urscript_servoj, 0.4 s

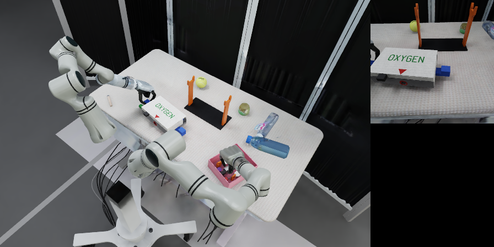R joints -7 -66 69 -86 -30 -53 -111, 266 -332 99, -30 6 -95, 50 86 -10, 24, tips -16 97 109, -32 119 134, -29 87 77, -41 86 60, -60 81 54. L joints -34 -67 -19 -101 -148 -26 -136, 373 252 43, -28 -52 -81, 96 -24 -17, 28, tips 17 94 112, 42 117 138, 36 84 80, 49 85 63, 64 81 53. Camera -328 -574 1150, 50 40 -77, 63 -78 0
servoj([-0.1260, -1.1569, 1.1967, -1.5083, -0.5245, -0.9212, -1.9440]) # right
rq_move(196) # right
set_thumb([-0.016, 0.097, 0.109]) # right
set_index([-0.032, 0.119, 0.134]) # right
set_middle([-0.029, 0.087, 0.077]) # right
set_ring([-0.041, 0.086, 0.060]) # right
set_little([-0.060, 0.081, 0.054]) # right
servoj([-0.5980, -1.1638, -0.3291, -1.7649, -2.5808, -0.4617, -2.3731]) # left
rq_move(185) # left
set_thumb([0.017, 0.094, 0.112]) # left
set_index([0.042, 0.117, 0.138]) # left
set_middle([0.036, 0.084, 0.080]) # left
set_ring([0.049, 0.085, 0.063]) # left
set_little([0.064, 0.081, 0.053]) # left

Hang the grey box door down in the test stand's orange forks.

servoj([-0.1730, -1.2374, 1.2627, -1.6382, -0.5246, -0.8384, -2.0658]) # right
rq_move(182) # right
set_thumb([-0.015, 0.098, 0.108]) # right
servoj([-0.5477, -1.1250, -0.3943, -1.8471, -2.6120, -0.4677, -2.4541]) # left
rq_move(255) # left
